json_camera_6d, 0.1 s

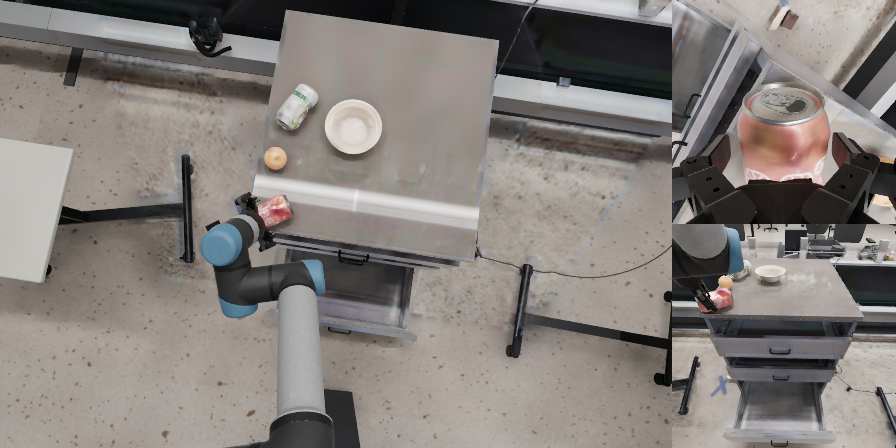R -186 -18 1117, 14 -21 97, -43 -89 -13, 85. Camera 1137, 0 -14 -99
{"arm": {"position": [-0.186, -0.018, 1.117], "rotation": [-0.894, 0.396, 0.211, -0.428, -0.894, -0.135], "gripper": 0.085}}

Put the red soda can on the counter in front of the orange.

{"arm": {"position": [-0.189, -0.013, 1.092], "rotation": [-0.894, 0.395, 0.213, -0.428, -0.893, -0.140], "gripper": 0.085}}
